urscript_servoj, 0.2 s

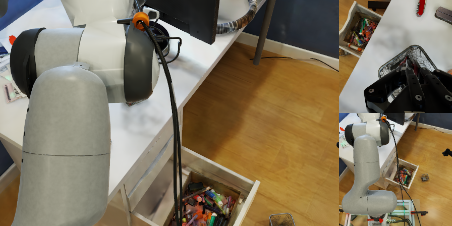R joints 2 51 2 -67 0 97 3, 651 45 101, -39 0 -92, -2 100 1, 10. Camera -94 -152 900, 62 6 -78, 10 -99 0
servoj([0.0361, 0.8944, 0.0374, -1.1764, -0.0049, 1.6885, 0.0579])
rq_move(226)

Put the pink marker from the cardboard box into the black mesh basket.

servoj([0.0339, 0.8902, 0.0376, -1.2200, -0.0074, 1.7556, 0.0476])
rq_move(255)
